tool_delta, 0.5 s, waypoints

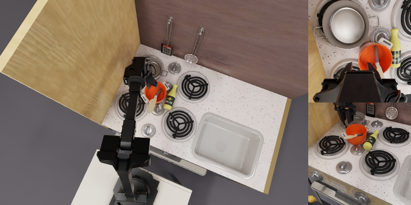R -36 683 251, 6 100 -3, 87 -6 -48, 29. Camera 772, -1 97 25, 100 1 0

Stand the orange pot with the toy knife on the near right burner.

R499501544500499502499
